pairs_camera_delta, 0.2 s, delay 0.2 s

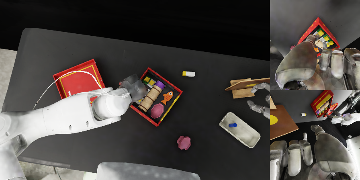R 403 24 814, -59 -8 81, -41 89 -20, 30, tips -50 -75 196, -46 -113 196, -26 -77 96, -8 -80 90, 10 -87 79. L 1 18 935, -8 8 99, 61 -79 12, 26, tips -47 78 193, -45 111 193, -25 79 99, -6 81 93, 14 87 84. Camera 1030, 0 -19 -98

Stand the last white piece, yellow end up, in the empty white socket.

R: position x=-67 y=-53 z=+62 rotation rx=-8.0 ry=+6.3 rz=-4.8 grip=+1 thumb thumb_x=+0 thumb_y=+0 thumb_z=+0 index index_x=+0 index_y=+0 index_z=+0 ring ring_x=+0 ring_y=+0 ring_z=+0 | L: position x=+0 y=+0 z=+0 grip=+2
